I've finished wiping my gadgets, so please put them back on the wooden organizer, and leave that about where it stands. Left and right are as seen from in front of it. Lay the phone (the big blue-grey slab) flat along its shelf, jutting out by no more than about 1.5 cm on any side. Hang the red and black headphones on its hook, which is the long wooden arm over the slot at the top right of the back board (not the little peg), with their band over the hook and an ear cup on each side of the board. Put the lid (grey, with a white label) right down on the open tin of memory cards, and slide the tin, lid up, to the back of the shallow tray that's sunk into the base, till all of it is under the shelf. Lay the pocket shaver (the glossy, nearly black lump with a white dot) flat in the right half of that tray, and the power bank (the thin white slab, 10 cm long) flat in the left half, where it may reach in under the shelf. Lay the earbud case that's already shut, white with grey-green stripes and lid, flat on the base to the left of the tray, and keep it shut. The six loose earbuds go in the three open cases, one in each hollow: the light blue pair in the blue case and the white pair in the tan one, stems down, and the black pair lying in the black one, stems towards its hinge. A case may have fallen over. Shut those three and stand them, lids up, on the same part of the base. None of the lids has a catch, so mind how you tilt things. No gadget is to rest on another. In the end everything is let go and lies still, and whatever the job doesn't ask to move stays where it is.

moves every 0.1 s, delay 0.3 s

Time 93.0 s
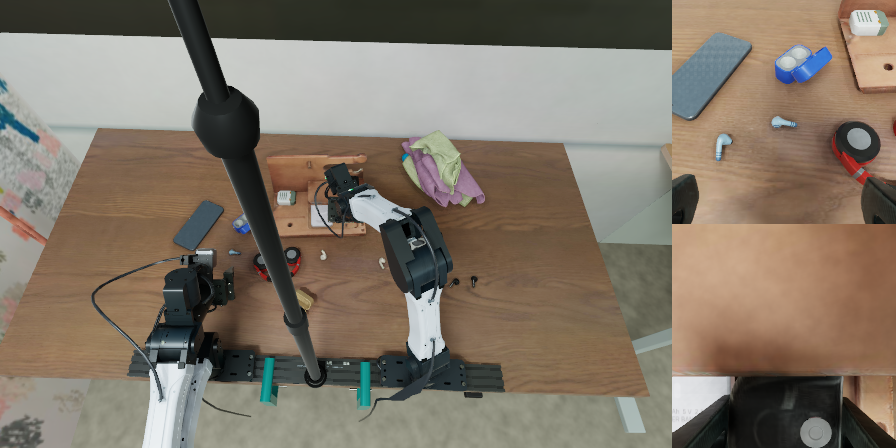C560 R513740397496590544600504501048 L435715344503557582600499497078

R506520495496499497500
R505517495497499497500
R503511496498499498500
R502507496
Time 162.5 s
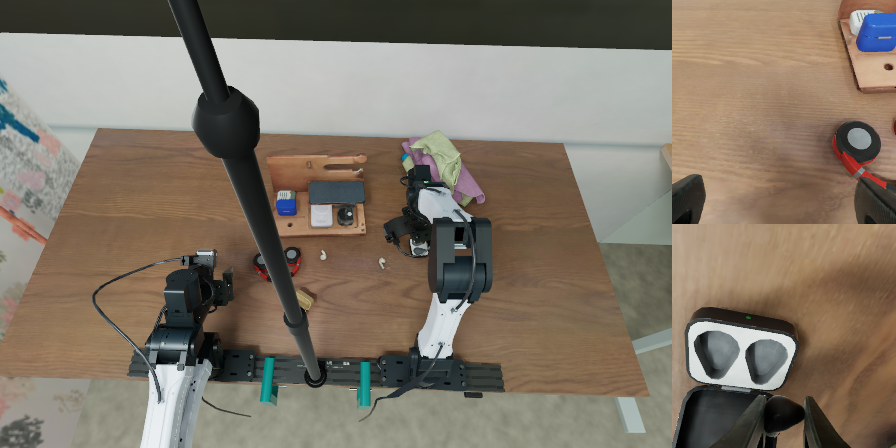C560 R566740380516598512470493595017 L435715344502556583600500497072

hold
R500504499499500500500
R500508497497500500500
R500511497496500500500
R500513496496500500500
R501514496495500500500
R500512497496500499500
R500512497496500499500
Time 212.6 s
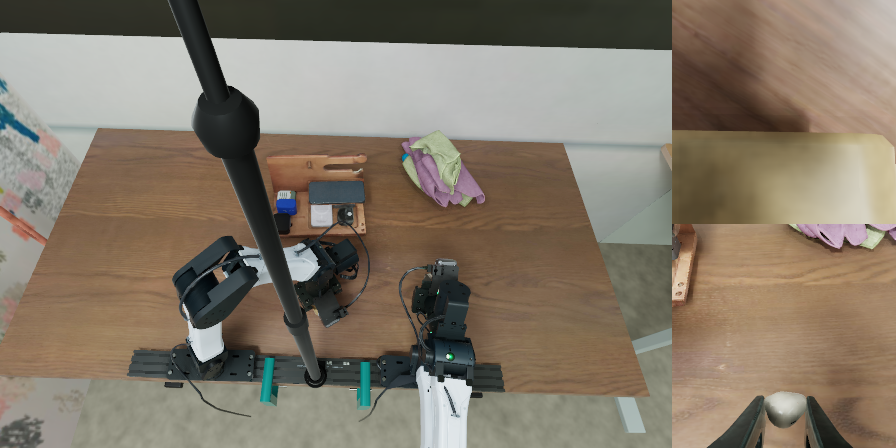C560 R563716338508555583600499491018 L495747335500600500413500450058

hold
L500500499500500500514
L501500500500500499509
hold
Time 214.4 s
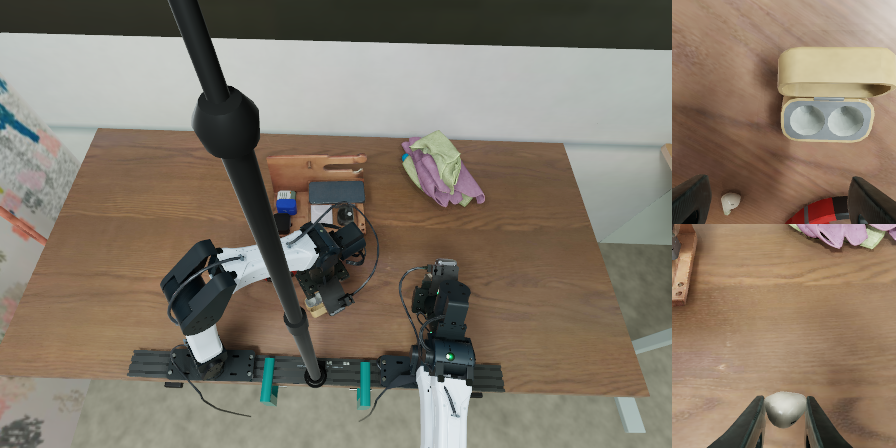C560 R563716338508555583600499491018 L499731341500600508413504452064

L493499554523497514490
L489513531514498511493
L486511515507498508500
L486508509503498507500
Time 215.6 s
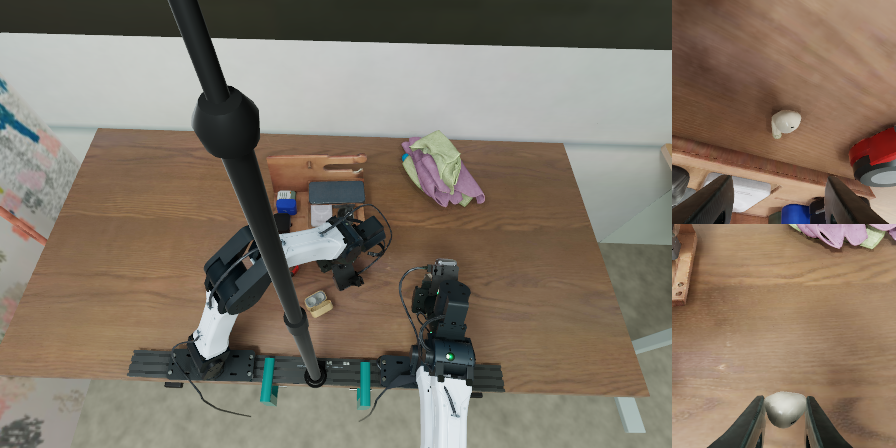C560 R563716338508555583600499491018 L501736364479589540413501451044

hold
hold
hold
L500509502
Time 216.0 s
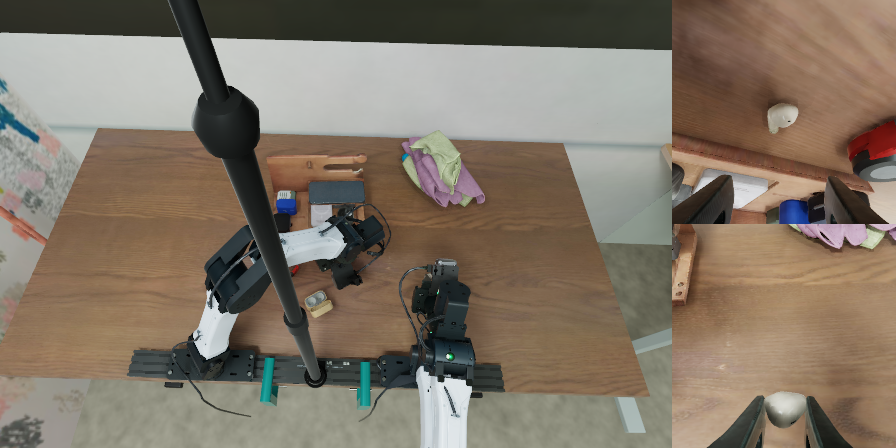C560 R563716338508555583600499491018 L500737365477588541413500451044

L499517503
L496522502
L493522500
L494518500
L496514500
L496512499
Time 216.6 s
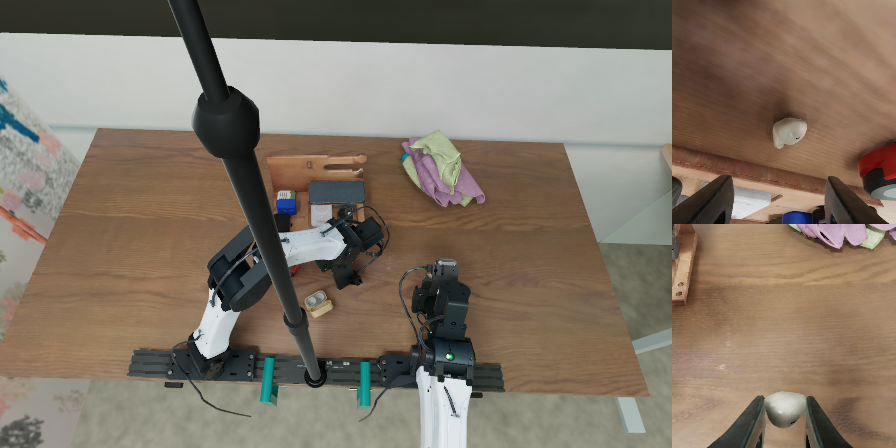C560 R563716338508555583600499491018 L500741366478588541413501451044

L497511499
L497510499
L497510499
L497511498
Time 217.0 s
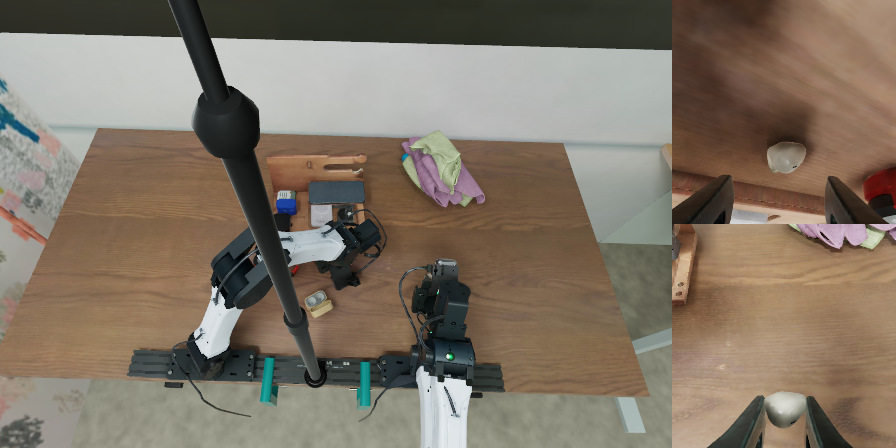C560 R563716338508555583600499491018 L499745367477588541413501451044

L497509498
L497506497
L497504498
L498503498
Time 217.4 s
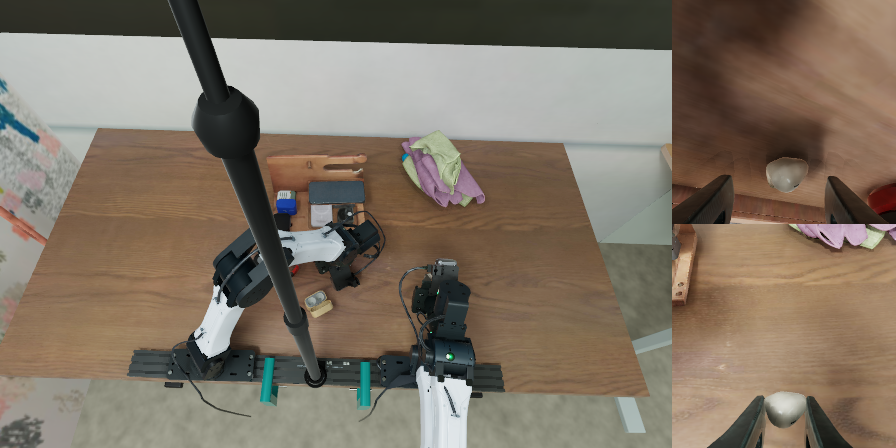C560 R563716338508555583600499491018 L499747368477588541413500451044

L498503498
L498503497
L499502498
hold
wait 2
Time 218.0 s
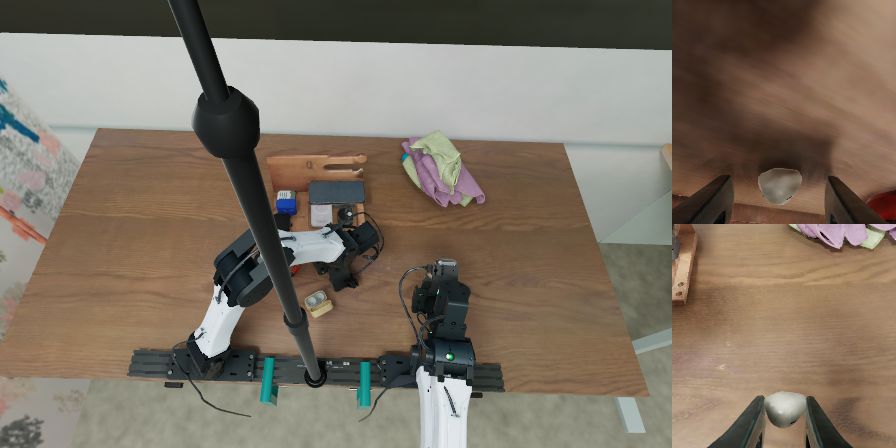C560 R563716338508555583600499491018 L498748367477588541413500451044

L501500499500500499495
L500500499500500499495
L500500499500500500494
L501499500500500500494
L501499500500500499494
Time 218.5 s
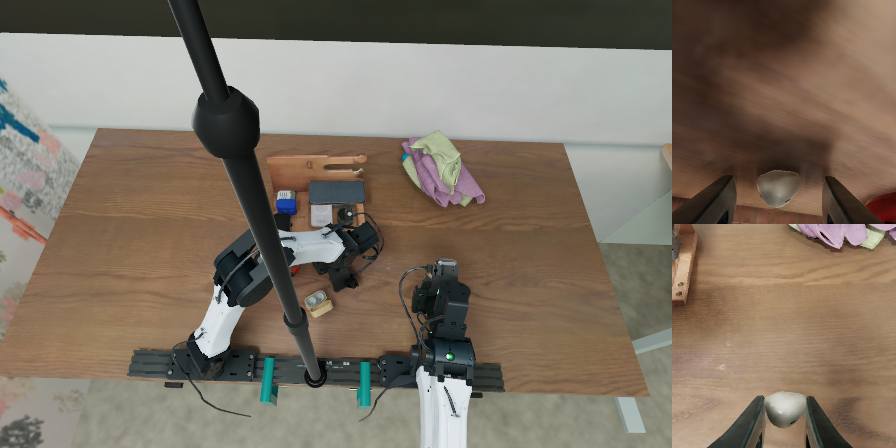C560 R563716338508555583600499491018 L498749367477588541413500451039

L501498500500500499494
L501498500500500499494
L501498500500500500494
L501498500501500500494
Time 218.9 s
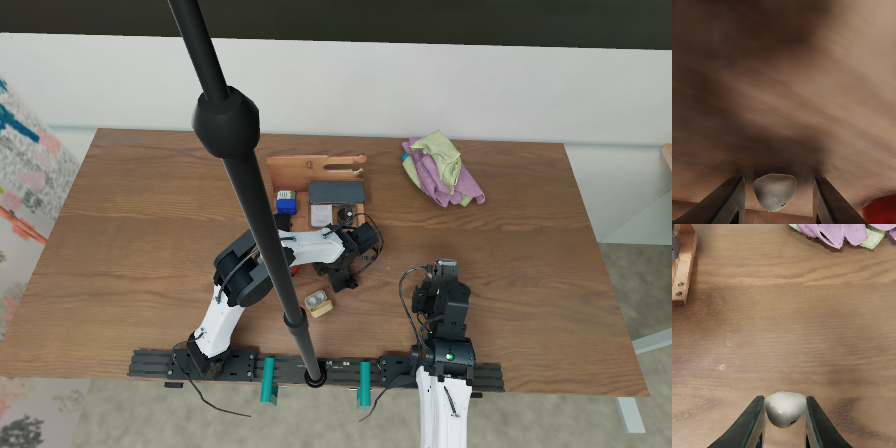C560 R563716338508555583600499491018 L498749367477588540413499451032

L501498501501500500494
L501499500500500500494
L501499500500500499494
L501499500500500499494
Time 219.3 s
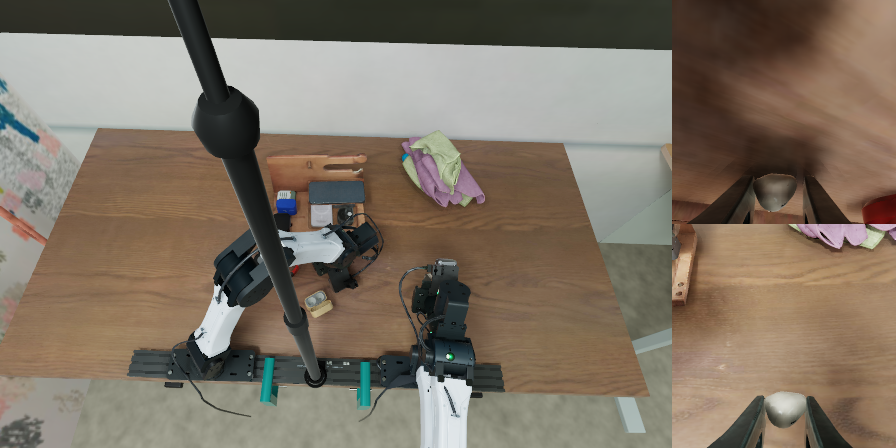C560 R563716338508555583600499491018 L498749367477588540413499451023

L501499500500500500494
L501498500500500500495
L501498501501500500507
L507477505503500496500
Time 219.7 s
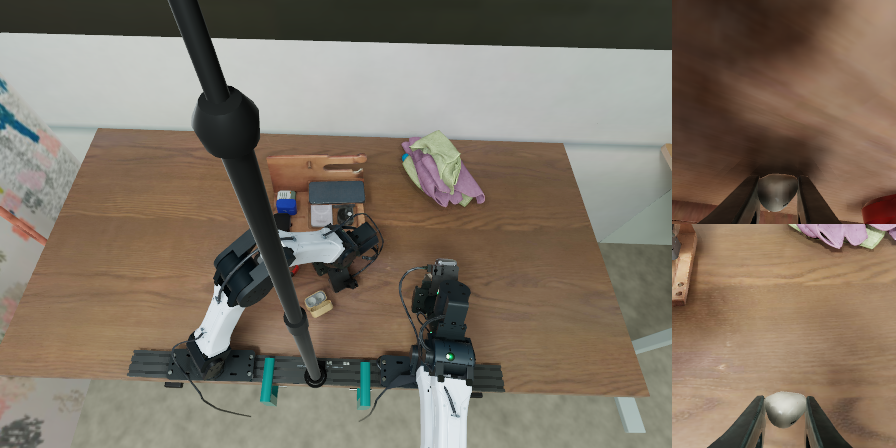C560 R563716338508555583600499491018 L498749367477588540413499451018

L511456509505500494500
L507452495496496482500
L504455483488492470500
L500469474480489462500
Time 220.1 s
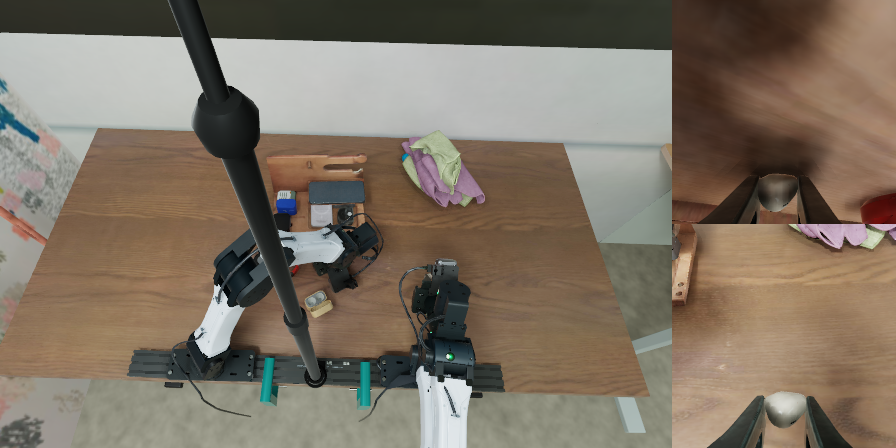C560 R563716338508555583600499491018 L498748367476589540413498451018

L498486468475489459500
L502496463472489457500
L506495462471490455500
L508490459470491454500
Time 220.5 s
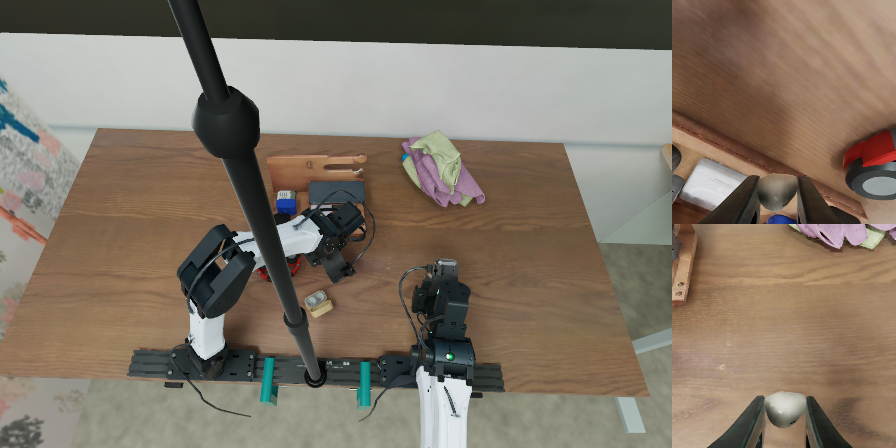C560 R563716338508555583600499491018 L497734364499595530419517443018

L510485458470491453500
L511481454470491452500
L511478451470491452500
L509480445470492453500
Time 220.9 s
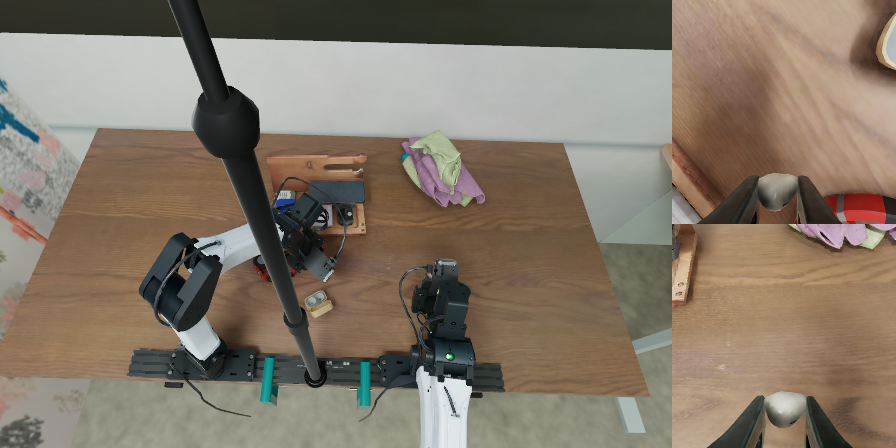C560 R563716338508555583600499491018 L494733356537593507439530427018

L508483442470493454500
L503501454470494470500
L497516467467495487500
L498514483476497495500
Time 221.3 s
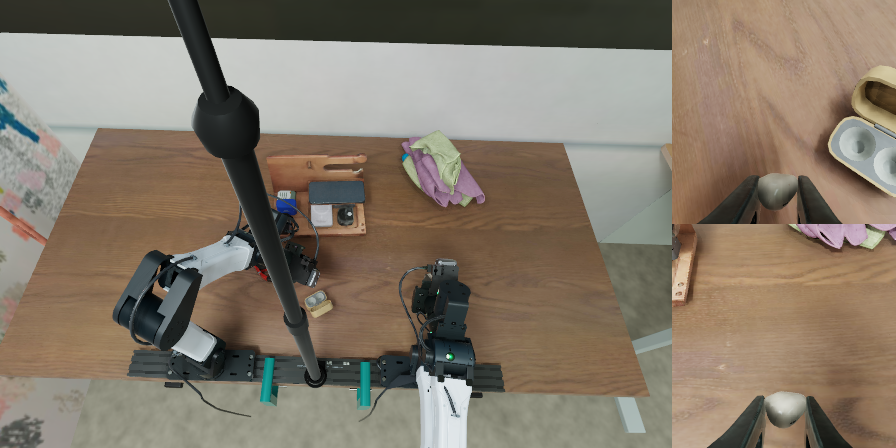C560 R563716338508555583600499491018 L494731342579561494466535413018

L499508490486499497500
L500500493493500497500
L500500495495500497500
L500501496495500498500
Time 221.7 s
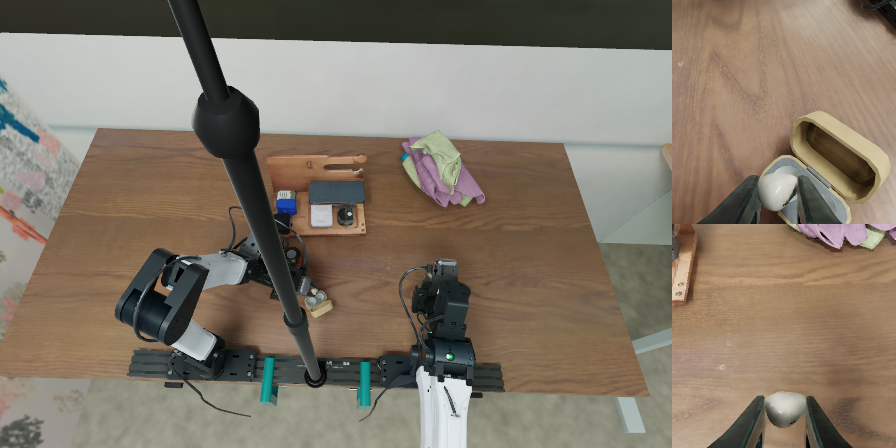C560 R563716338508555583600499491018 L493734335584552484473516405018

L500501496495500498500
L500501496497500498500
L500500497
L500500498
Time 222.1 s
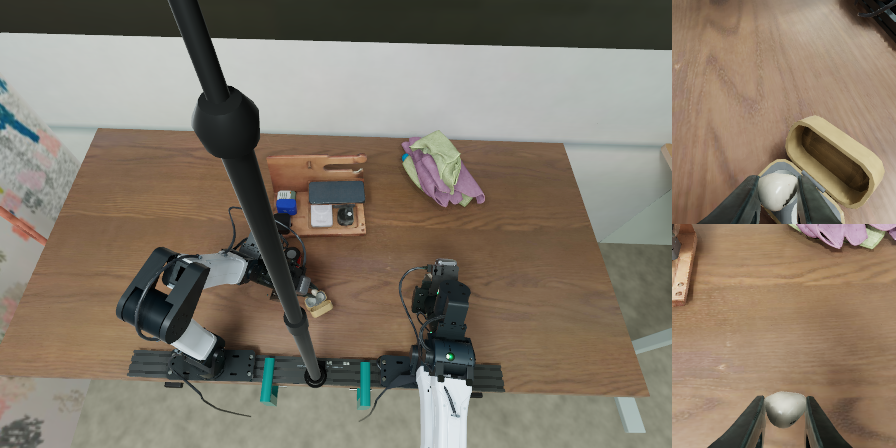C560 R563716338508555583600499491018 L493734335585551483473514405018

hold
hold
hold
L497506498498500502500
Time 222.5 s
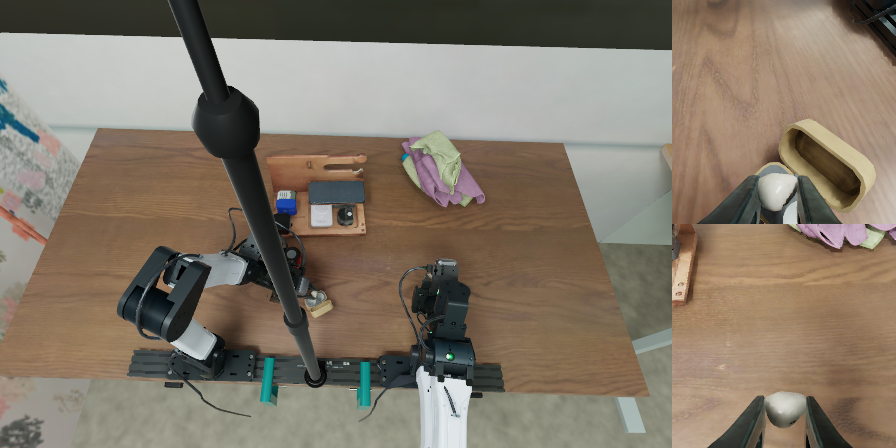C560 R563716338508555583600499491018 L493734334585549482473512405018

L495510495495500503500
L495512494494500503500
L496509495497500502500
L497507496498501501500
L496508495498501502500
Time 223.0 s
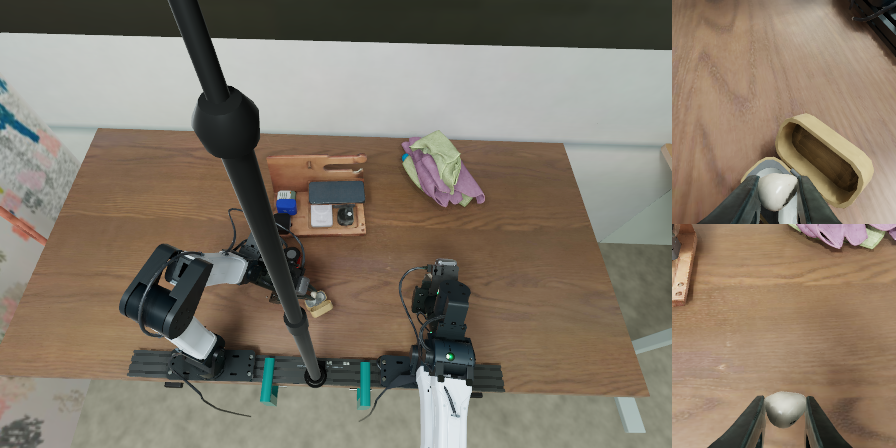C560 R563716338508555583600499491018 L492736333585550480474507404018

L497507497
L497506497498501501500
L497508497497500502500
L497509497497500502500
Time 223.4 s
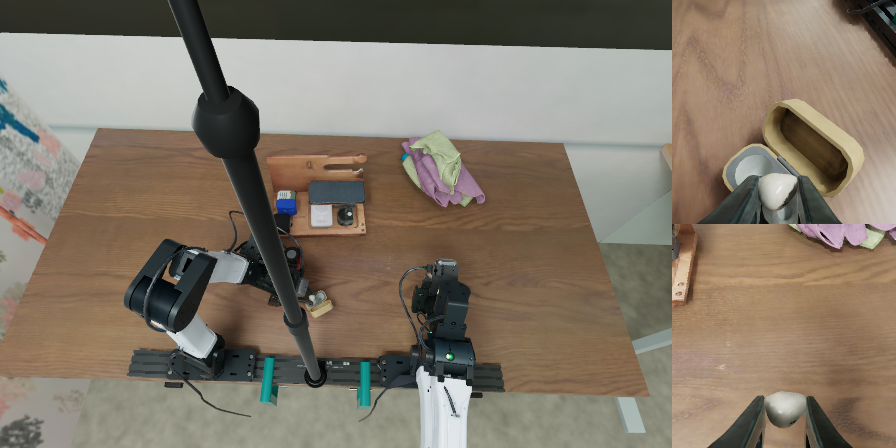C560 R563716338508555583600499491018 L491738333584550479474504404018

L497508497499500503500
L497505498
L498503499
L498503500
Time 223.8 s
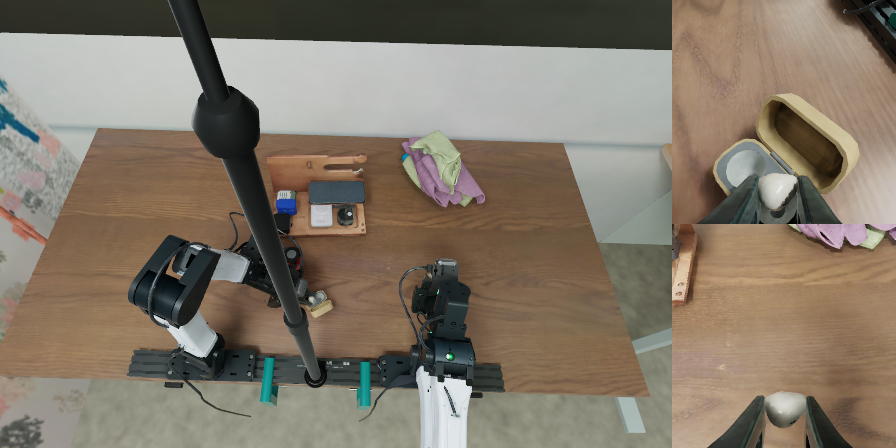C560 R563716338508555583600499491018 L491740332584549477474501403018

L498503500
L498502500
L499502501
hold
hold
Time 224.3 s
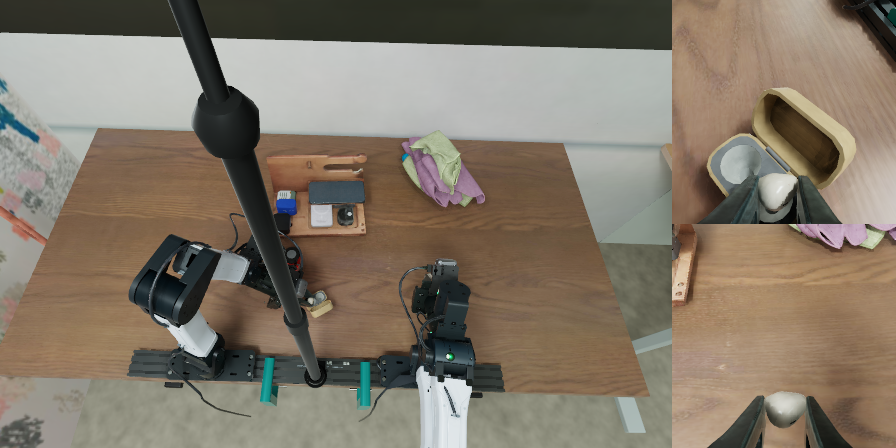C560 R563716338508555583600499491018 L491740332584550478474500403018

hold
hold
hold
L500499500500500500514
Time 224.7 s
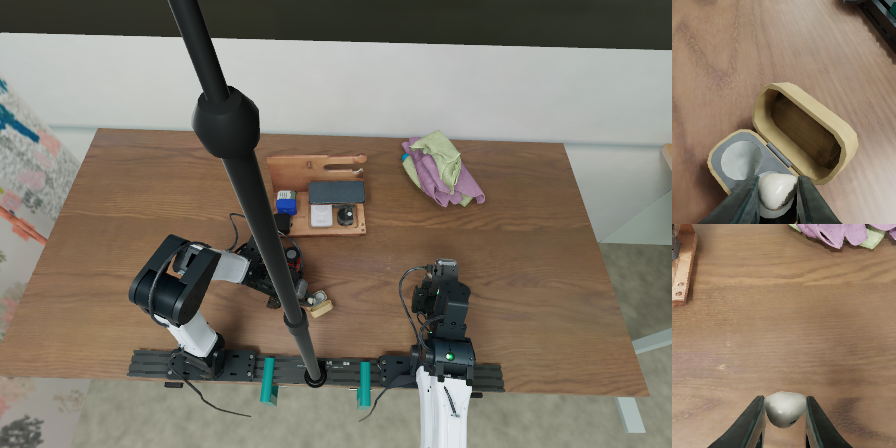C560 R563716338508555583600499491018 L490741332583551478474501403018

L500499500500500500508
hold
hold
hold
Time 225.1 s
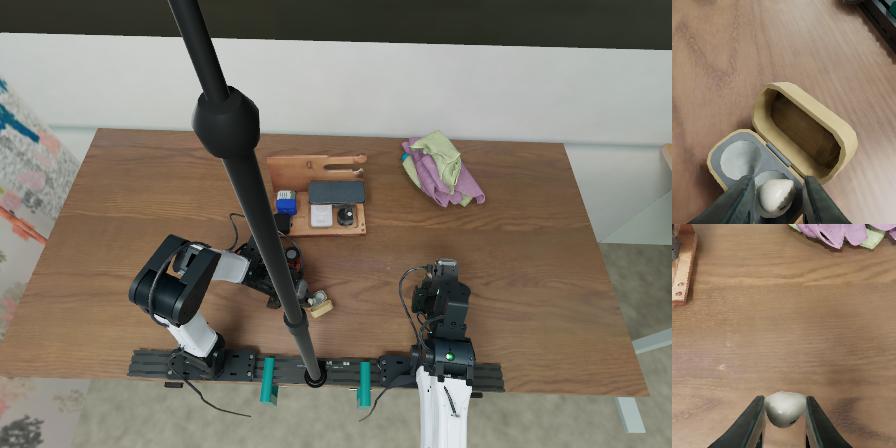C560 R563716338508555583600499491018 L490741332583551478474501403026

hold
hold
R478506502500483499500 L503486508504500498500
R456512504500466498500 L506472516508500497500
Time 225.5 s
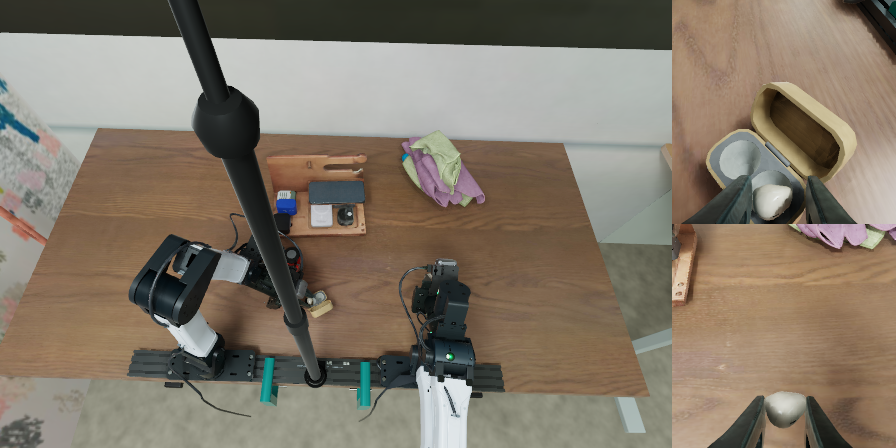C560 R563716338508555583600499491018 L490741332583551478474501403027

R441521503499453497500 L506464517509500497500
R436527500498448497500 L506462516509500497500
R435528496498446497500 L488473510504486499500
R435525493500445497500 L471482509501472501500
